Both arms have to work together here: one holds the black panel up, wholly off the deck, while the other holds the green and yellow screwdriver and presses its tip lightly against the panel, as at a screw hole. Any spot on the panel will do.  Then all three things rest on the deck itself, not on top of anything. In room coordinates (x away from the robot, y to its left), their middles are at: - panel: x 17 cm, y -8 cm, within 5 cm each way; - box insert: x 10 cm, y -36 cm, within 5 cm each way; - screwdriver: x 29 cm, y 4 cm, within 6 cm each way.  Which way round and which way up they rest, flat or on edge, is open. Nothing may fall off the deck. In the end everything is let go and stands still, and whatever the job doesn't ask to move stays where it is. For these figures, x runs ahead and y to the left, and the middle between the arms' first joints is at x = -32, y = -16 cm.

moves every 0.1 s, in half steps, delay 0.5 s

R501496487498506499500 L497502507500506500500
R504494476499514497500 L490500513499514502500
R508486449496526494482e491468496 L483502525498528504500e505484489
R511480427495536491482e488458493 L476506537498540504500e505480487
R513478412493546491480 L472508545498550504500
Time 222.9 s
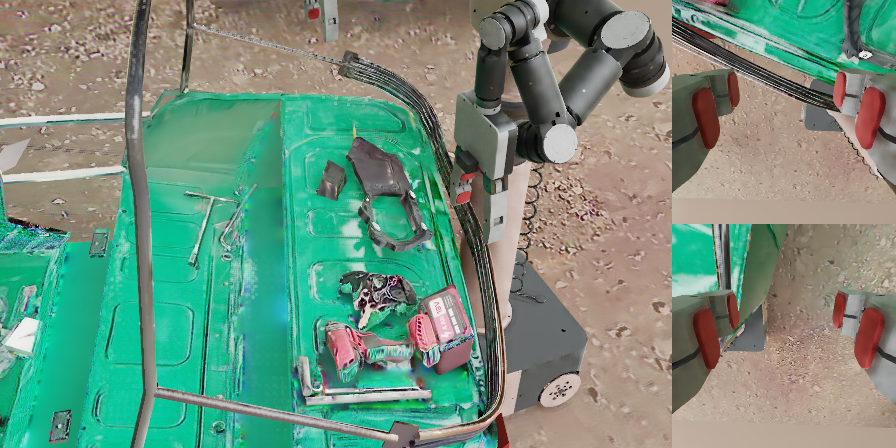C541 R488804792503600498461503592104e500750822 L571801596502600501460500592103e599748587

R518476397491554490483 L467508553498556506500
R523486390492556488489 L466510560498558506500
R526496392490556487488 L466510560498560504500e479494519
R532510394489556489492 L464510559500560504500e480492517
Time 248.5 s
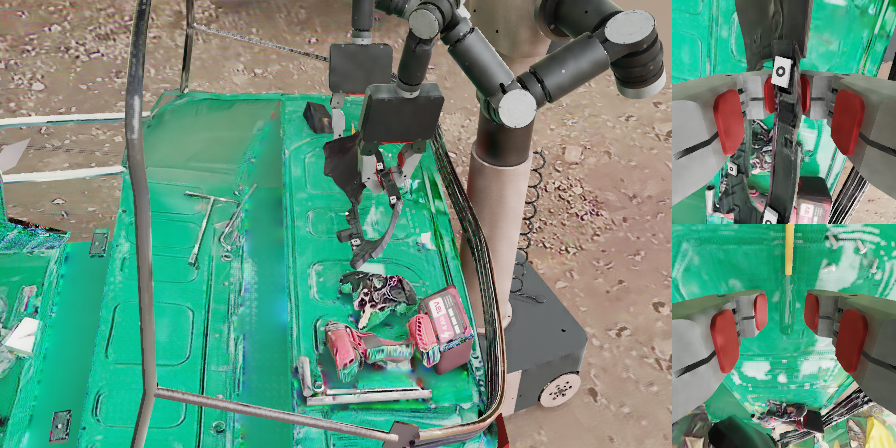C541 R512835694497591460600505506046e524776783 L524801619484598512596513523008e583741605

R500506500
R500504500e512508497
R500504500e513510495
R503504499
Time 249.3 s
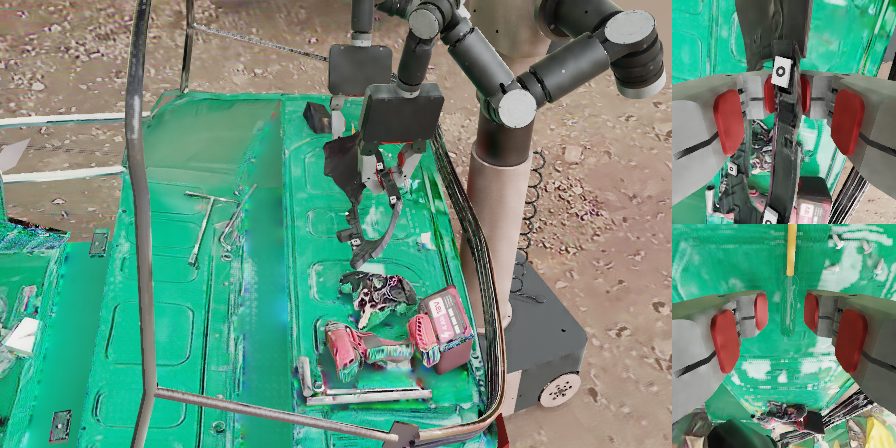C541 R512836693497591459600506506043e526777783 L524801619484598512596513523008e583741605

hold
R499500502
R501498503
hold
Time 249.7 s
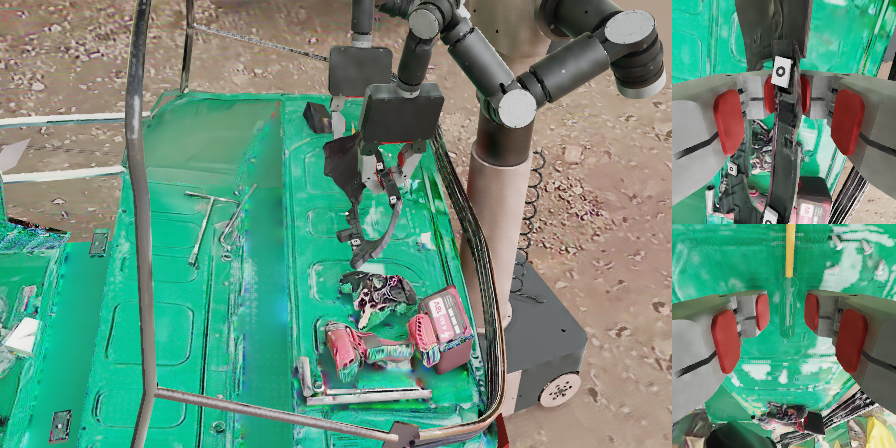C541 R512837693497591459600506506044e527778783 L524801619484598512596513523008e583741605

R500500500500500500483
R500502500500500500484
R499504502500500500492
R500506500500500500494
R500508500500500500496
R500508500500500500492
R502506501
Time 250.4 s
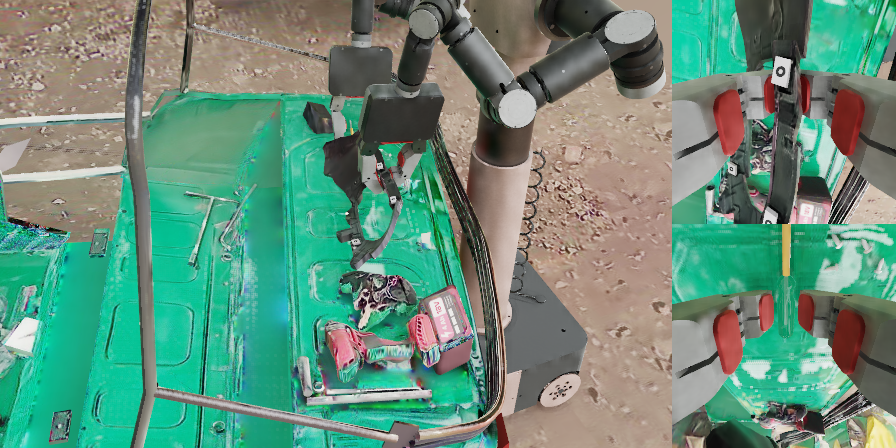C541 R512837693497591459600505506027e527778783 L524801619484598512596513523008e583741605

R500504500
hold
hold
hold
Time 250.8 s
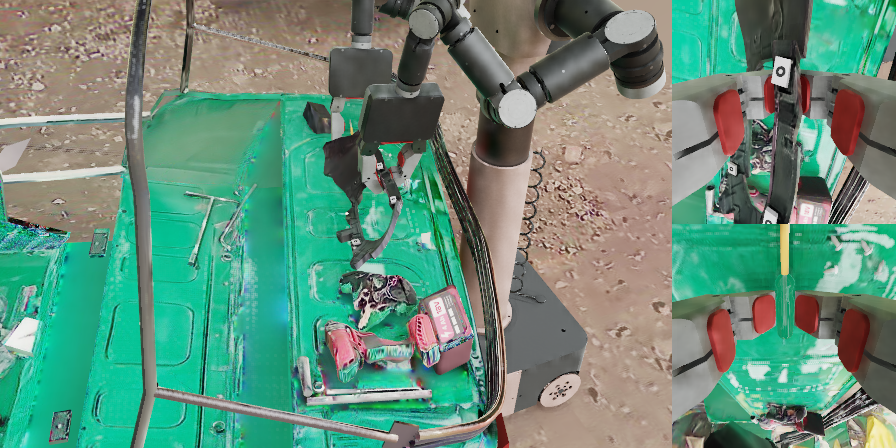C541 R512838693498591459600505505012e527778784 L524801619484598512596513523008e583741605

hold
R500494500
R499488502
R502476501
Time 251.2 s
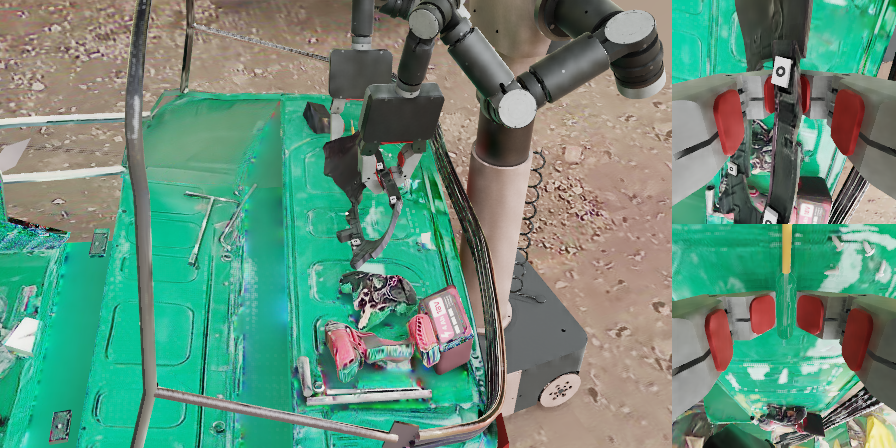C541 R512839693498591459600505506013e527778784 L524801619484598512596513523008e583741605

R503468499499496502500
R510464498497486507500 L498500506
R516460498495476513500 L493500510
R525466502493464521500 L487500521504500500500
R532474501492454525500 L484498532
R536478502491450527500e508522517 L480498542504500502500e485498531
R535478504490448528500e516526513 L476498546506500502500e486498533
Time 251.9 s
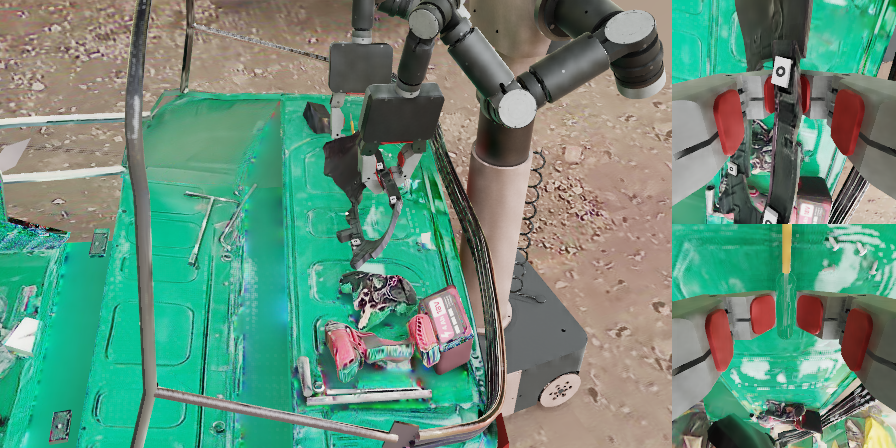C541 R512834694497591459599507508013e526777783 L524801619484598512596513523008e583741605

R540478502490448528500 L475498550
R537478500490448528500 L475498548504500500500
R537482500490448528500e508516517 L475498548506500500500
R533484499490448528500e526524505 L476498546506500500500
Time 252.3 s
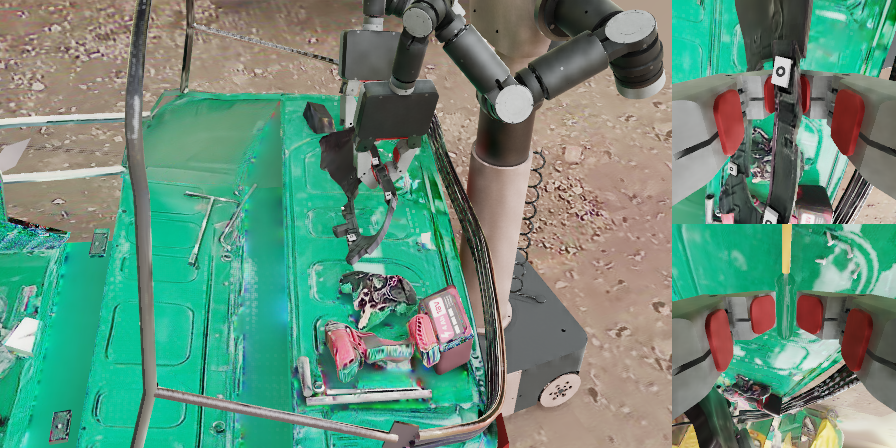C541 R519826694496587452587527541013e524778786 L520800626483597515596513523008e581740608

R534490491491448527500 L476498546
R530496486491448527500 L476498546504500500500
R524502484490448528500e508512512 L475498548506500500500
R519506480490450528500e514514508 L475498548506500500500
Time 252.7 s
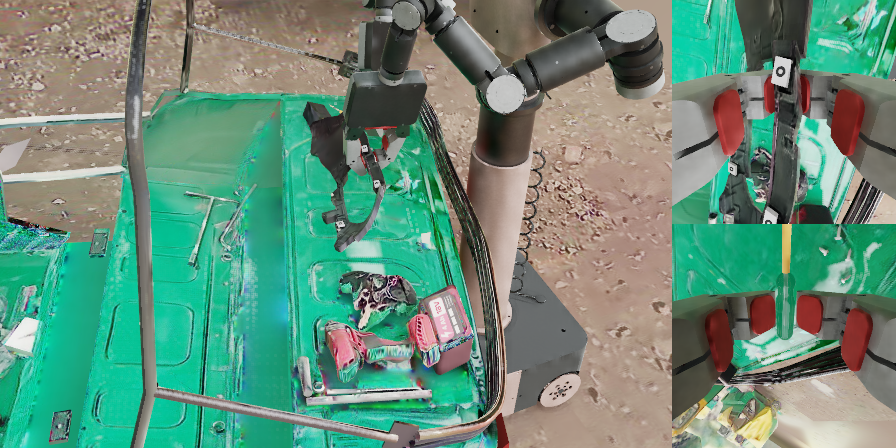C541 R526821694498583444561545565013e525781790 L515800635483597519596512524008e579738614

R523508477491450527500 L478498541
R522510479490448528500 L481498535504500502500
R520510478490448528500e503502497 L487500525
R518510477493448527500e511502485 L494500515
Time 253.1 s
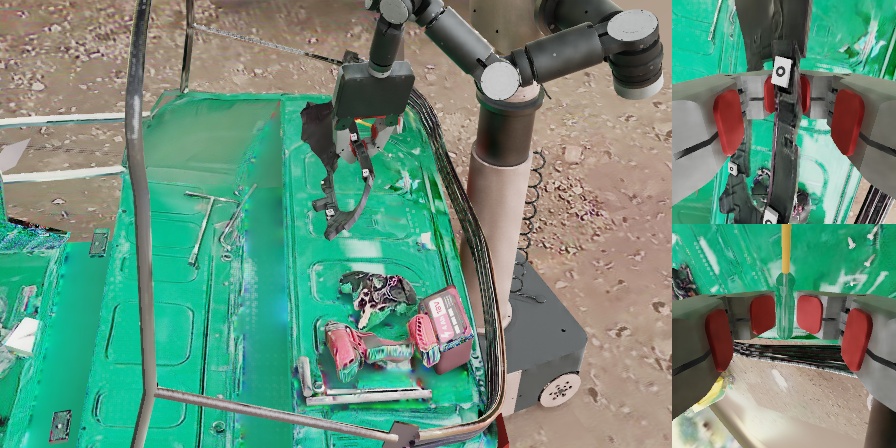C541 R534820691505579438511561578013e526784794 L509800647483596523596511525008e577734620

R516504478493456523500 L497500507
R509498480492464518500
R500496485496478514500e504494480
R492496492499488508500e516500477
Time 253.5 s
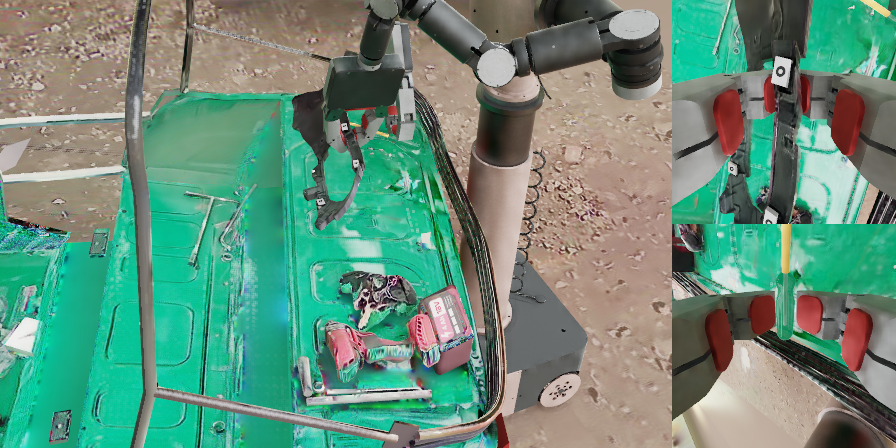C541 R538821686513575436472565571013e525785796 L505800654482595526596512525008e576731623

R494492493499494502500
R495494496
R496496498
Re513506495
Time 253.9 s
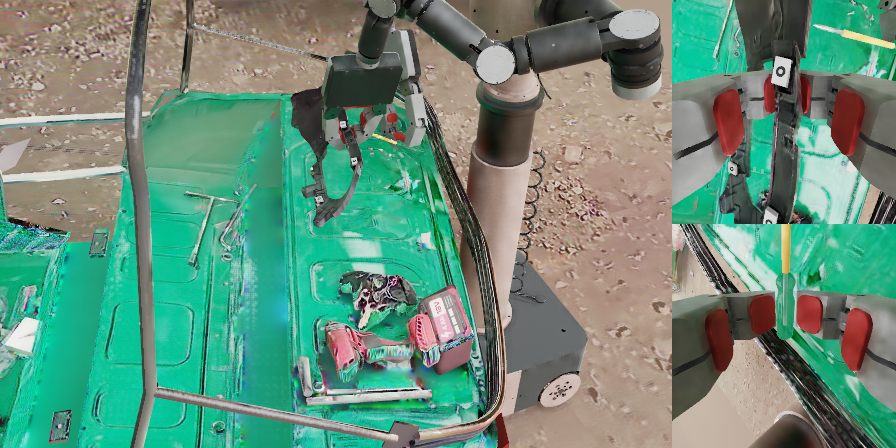C541 R541821682520575437440560553013e525783793 L505800656482595526596511525008e575730625

Re513508495
hold
hold
hold
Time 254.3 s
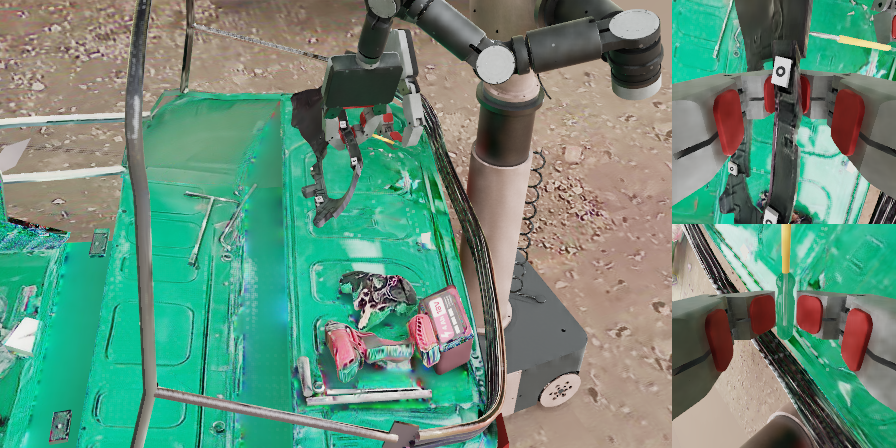C541 R539820681521575437438560551013e526782791 L505800656482595526596511525008e575730625

R499500497
R498498499
R496498498
R496498498e515506491
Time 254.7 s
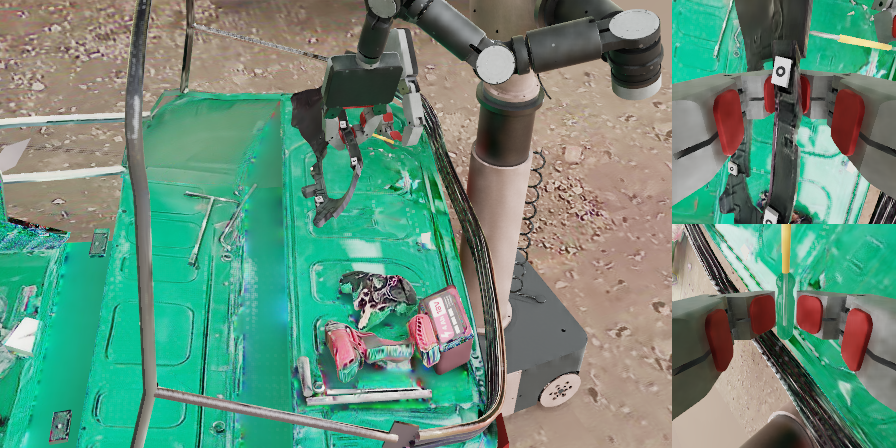C541 R540820681521575437438560551013e527783790 L505800656482595526596511525008e575730625

R496498498e515506489
R497496497
R494496498
R496498498
R496498498
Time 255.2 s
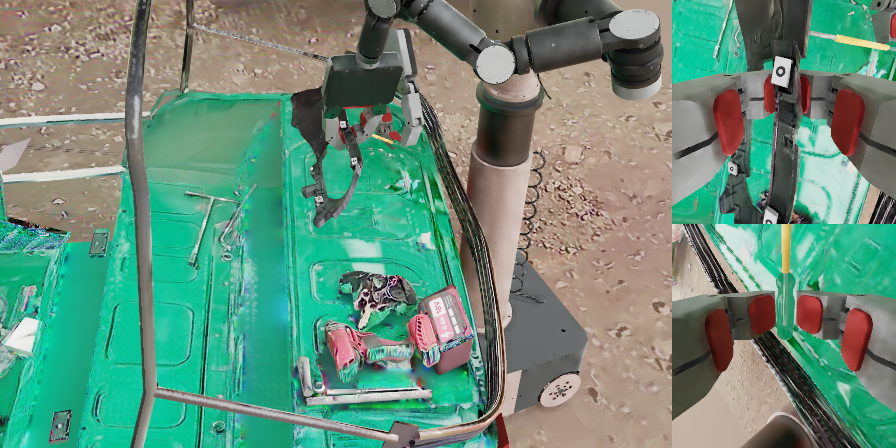C541 R539820681521575437438560551013e528783789 L505800656482595526596511525008e575730625

R496496498
R496496498
R496498498
hold
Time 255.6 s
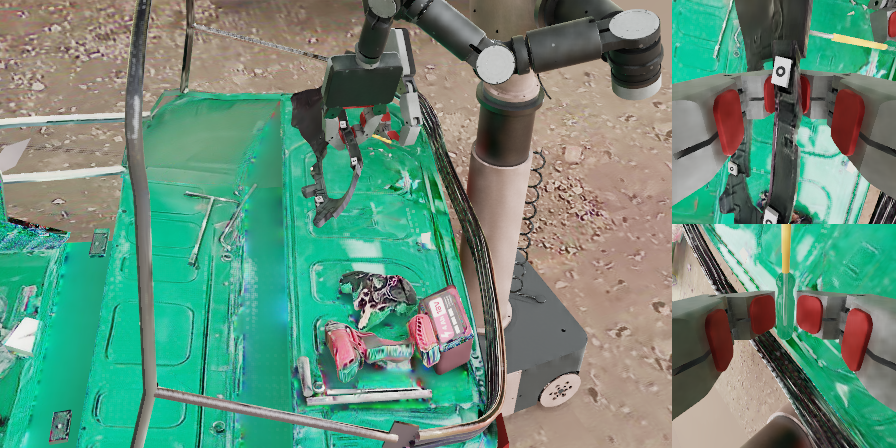C541 R538820681520575437438560552013e529783788 L505800656482595526596511525008e575730625

R498498499
R496498498
R494498498
R496496498
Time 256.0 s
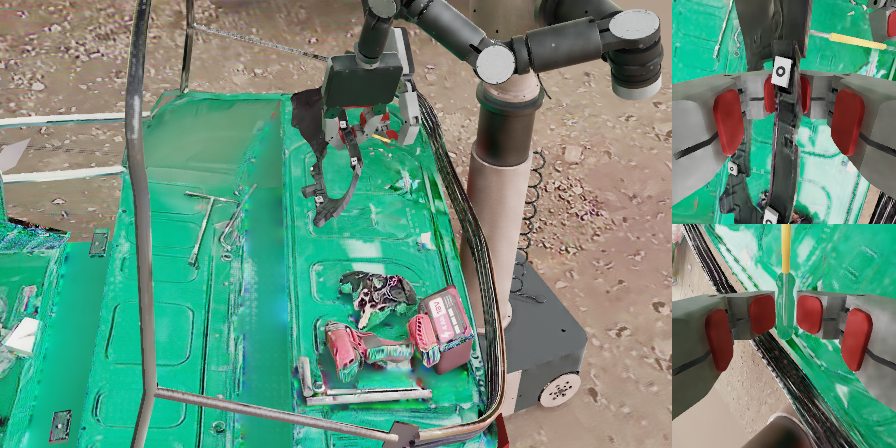C541 R537819680520575437438560551013e528782788 L505800656482595526596511525008e575730625

R496496498
R500500500
R500500500
hold
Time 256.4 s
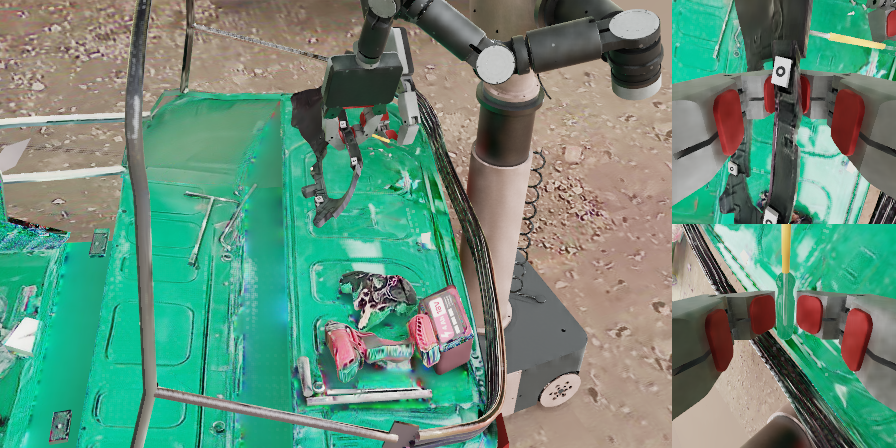C541 R537819680521575438438560551013e528782787 L505800656482595526596511525008e575730625

hold
R496498498
R494496498
R494496498
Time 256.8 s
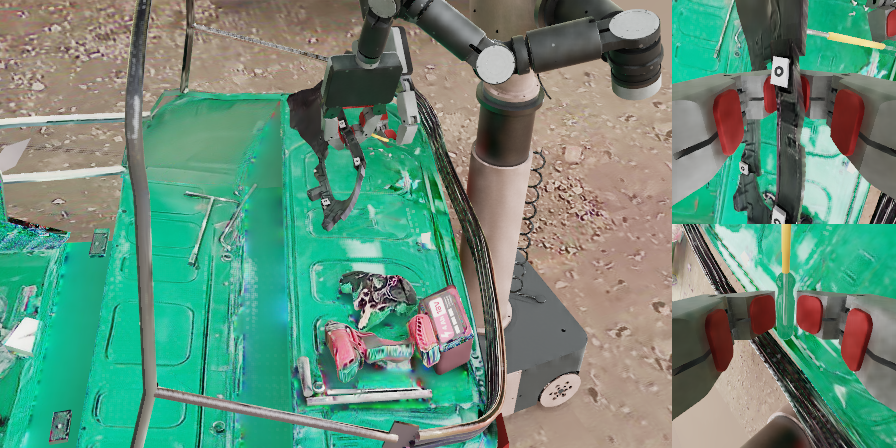C541 R536818680521575438438560551013e528781787 L504799656482595526596512525008e575730625

R494496498
R496498498
hold
hold
hold
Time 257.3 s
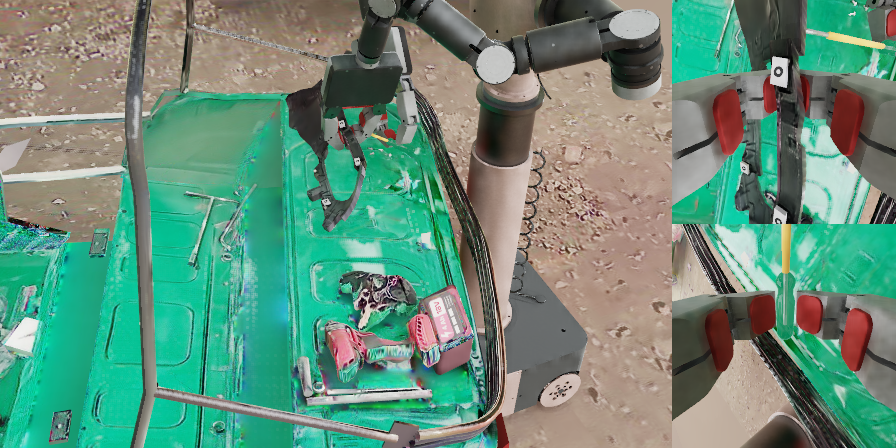C541 R536818680521575438438560551013e527781787 L504799656481595526596512525008e575730625

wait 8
R506500502
R511500505
R511504509502508494500
R510506513505514489500
R499508517506526481500
R488508519509536473500
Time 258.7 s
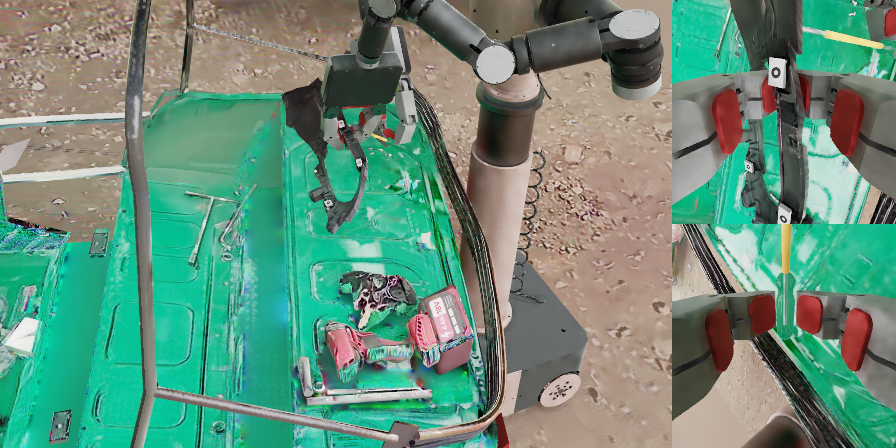C541 R535818680521575438438560552013e527781787 L504799656481595526596512525008e575730625

R481510520511542468500
R472510521512548466500
R470510520513548464500
R471508516513548464500e498500504
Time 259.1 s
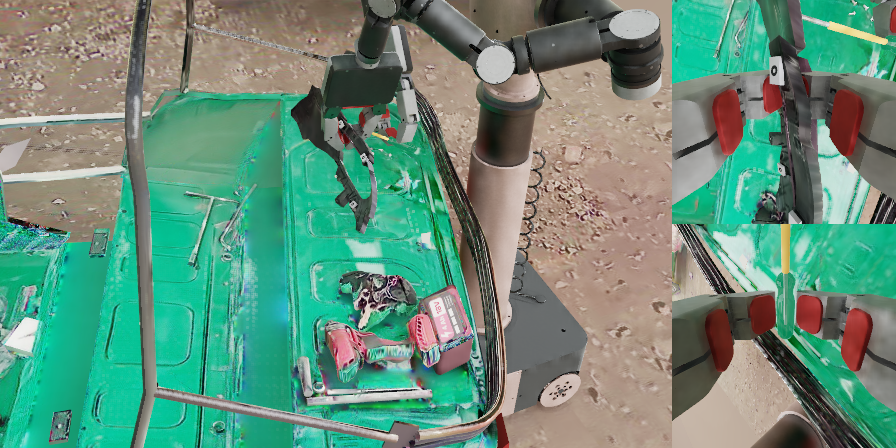C541 R536818682520575437451563560013e530783787 L504799656482595526596512525008e575730625

R476510510516548468500e493494497
R482516507520548469500
R493516495523548471500
R501518487525546472500e491468464
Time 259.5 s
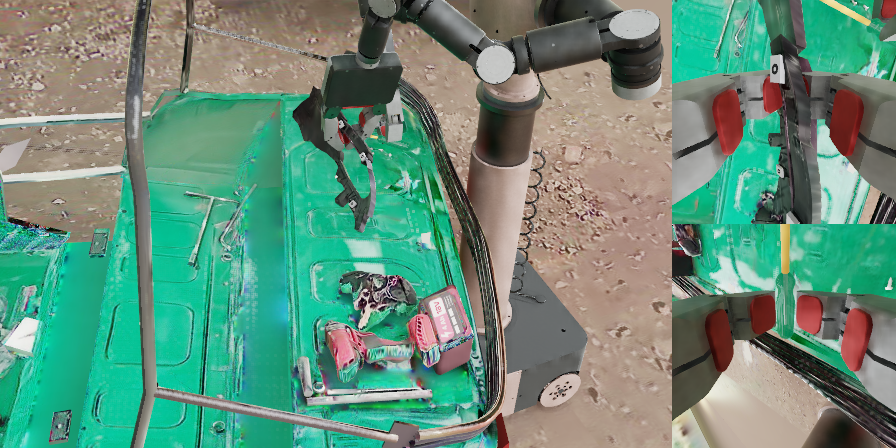C541 R531820686517576437492564576013e533785786 L504799656482595526596512525008e575730625

R506520485527546472500e484460467
R502520486528546475500
R505526487528544475500
R506526485525540476500e486450466
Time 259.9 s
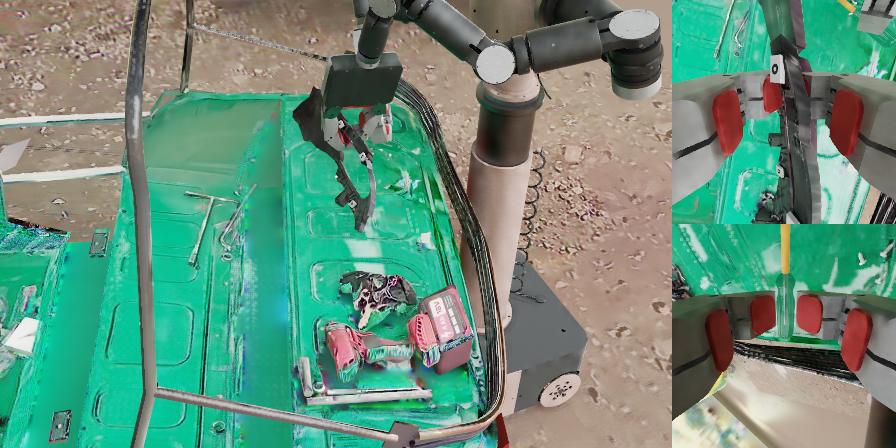C541 R527823688514581442532551580013e534783783 L504799656482595526596512525008e575730625

R505534489519530482500e477464488
R501538492514522488500
R498538499509512493500
R502532501e480502516
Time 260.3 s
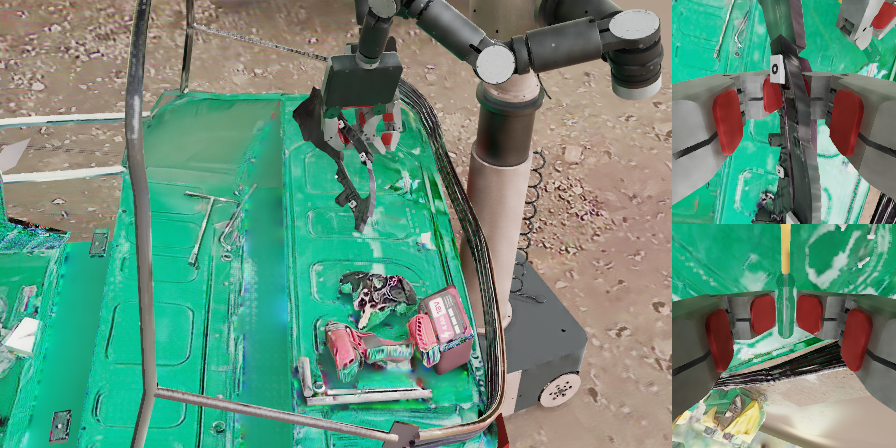C541 R528829685514589457572521567013e533774774 L504799656482595526596512525008e575730625

R500520500e474502521
R498512504
R499506502
hold
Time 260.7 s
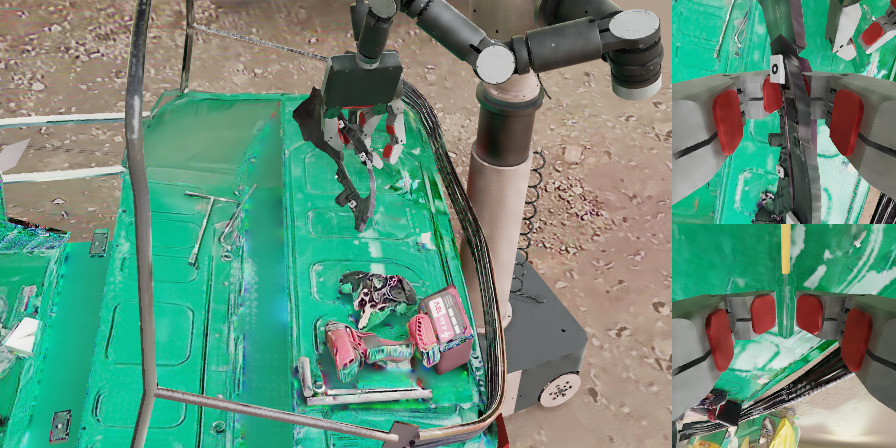C541 R528836683516592464584506554013e531768770 L504799656482595526596512525008e575730625

hold
hold
R499496502500502500510
R499492502500504500510
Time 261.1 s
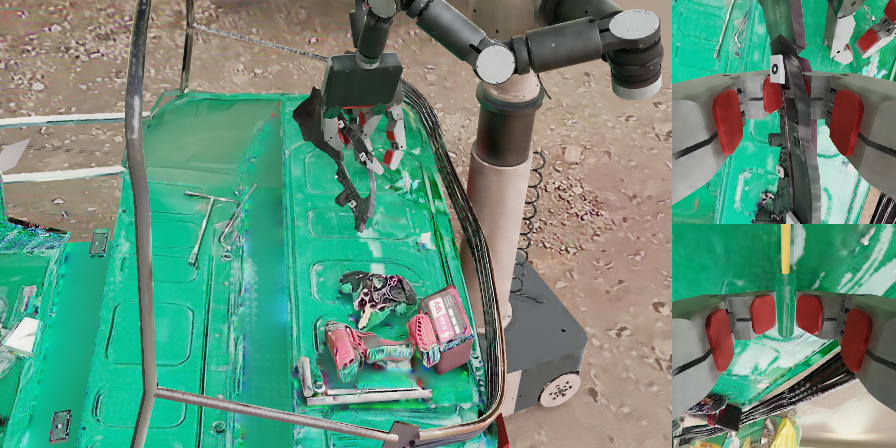C541 R528839683517592464584506554013e528768772 L504799656482595526596512525008e575730625

R500486500500502500521
R500484500500500500522e476486510
R501486498500500500509e473486512
R499488502
R499494502
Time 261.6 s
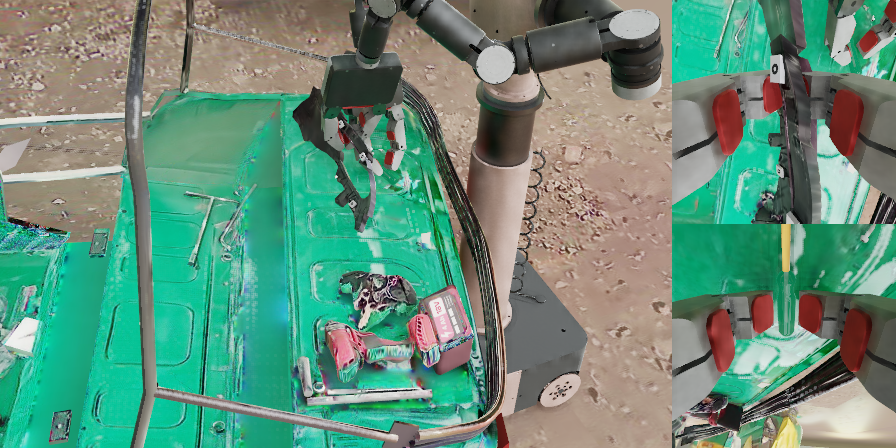C541 R528838683517592464585505553019e528767772 L504799656482595526596512525008e575730625

hold
hold
hold
hold
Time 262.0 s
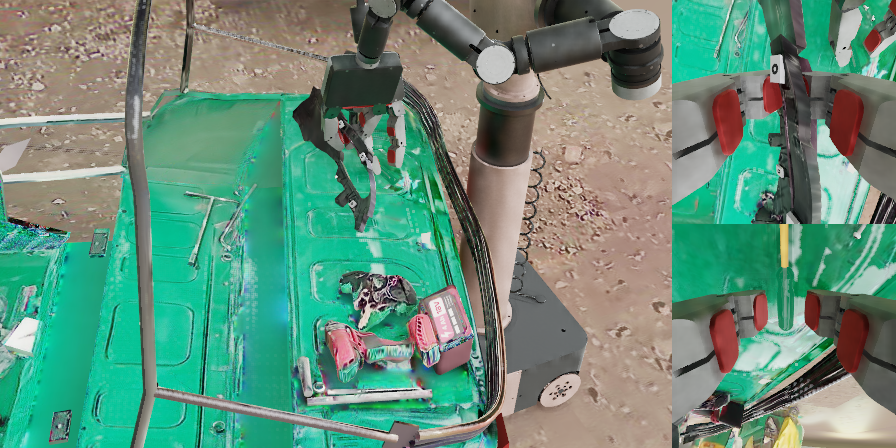C541 R528835683516592464585505553042e525766773 L504799656482595526596512525008e575730625

hold
hold
hold
hold
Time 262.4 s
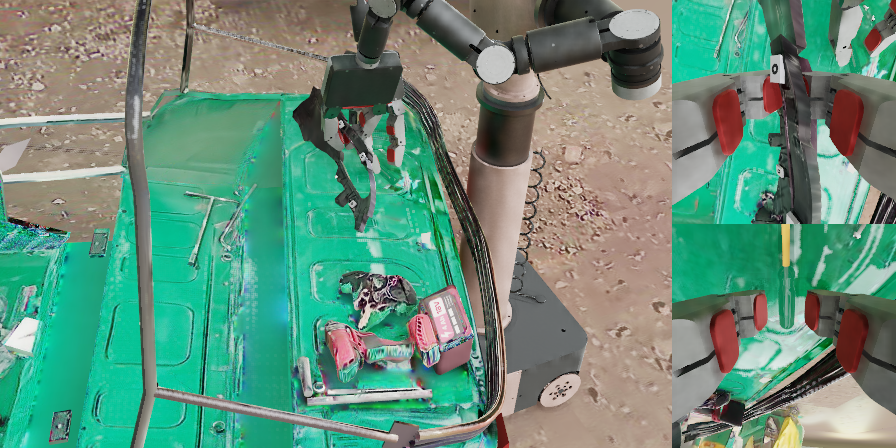C541 R528835683516592464585505553045e525765773 L504799656482595526596512525008e575730625

hold
hold
hold
hold
R499490502 L496502498
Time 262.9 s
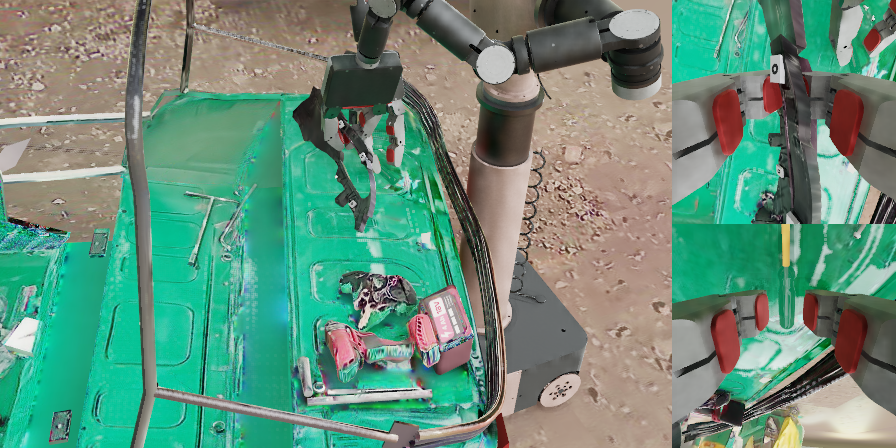C541 R528835683516592464585505553044e525765773 L504799656482595526596512525008e575730625

R498482506 L494506500500498500500
R490468518 L487512501498496499500
R486456529 L480518500496496498500
R477450549504504502512e464480524 L478520500496496498500
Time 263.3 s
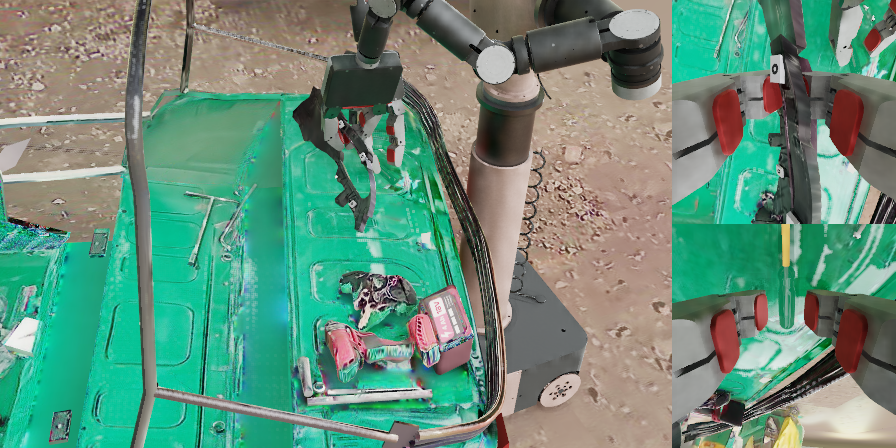C541 R528835683516592464585505553044e525765773 L504799656482595526596512525008e575730625

R468446565506506502511e457476530 L477520503496496498500
R454452583507506503516 L480526502495496496500
R452458593509508504515 L484530502495494496500
R452458599509510504516 L495540502492492494500
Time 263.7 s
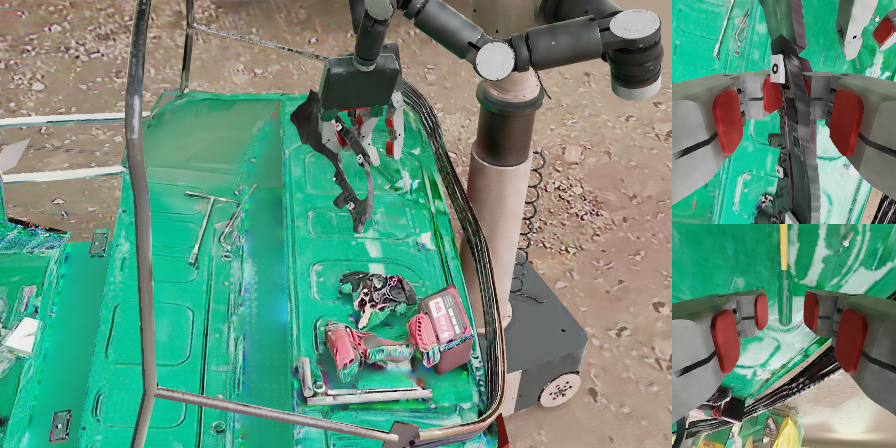C541 R527830686516592464585505553045e523764774 L502802656482595525596511527008e575729626

R451460601510510502513 L507548505492492494500
R450460598510508502517 L521548511491490496500
R452460599510508502513 L532550516490488498500
R458466584507508503516 L538548523492492499500e506574485
